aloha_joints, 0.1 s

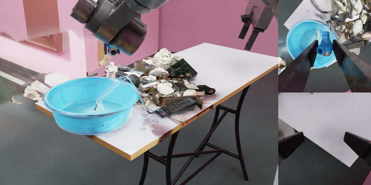R joints 134 -60 -92 -116 43 137 -19, 407 -426 146, 29 1 -96, 63 -75 18, 94. L joints -147 -98 141 -78 -40 113 -23, 576 137 199, 7 -5 -100, -62 -79 -1, 32. Camera -113 776 467, 61 -68 -40, -74 -67 0
[-2.559, -1.714, 2.466, -1.355, -0.699, 1.964, -0.398, 0.34, 2.344, -1.052, -1.606, -2.023, 0.759, 2.392, -0.328, 1.00]

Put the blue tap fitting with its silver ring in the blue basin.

[-2.438, -1.648, 2.478, -1.345, -0.620, 1.839, -0.418, 0.00, 2.344, -1.052, -1.606, -2.023, 0.759, 2.392, -0.328, 1.00]
